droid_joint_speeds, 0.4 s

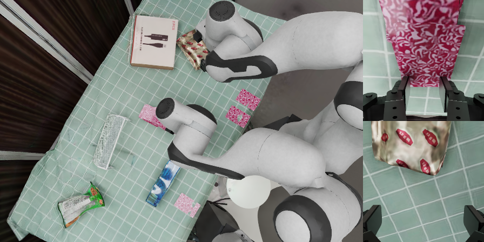R joints 5 4 -14 -146 2 143 -39, 419 -321 91, -11 3 -99, -29 -96 1, 85. L joints 83 -43 -120 -129 -59 109 -46, 303 -54 25, -46 -5 -89, 10 -99 0, 32. Camera 328 61 1126, 8 -11 -99, -84 -55 0

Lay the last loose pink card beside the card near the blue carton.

[-0.05, 0.21, -0.01, 0.26, 0.10, 0.10, 0.00, 0.00, -0.03, 0.02, 0.04, -0.01, 0.02, -0.01, -0.01, 0.62]
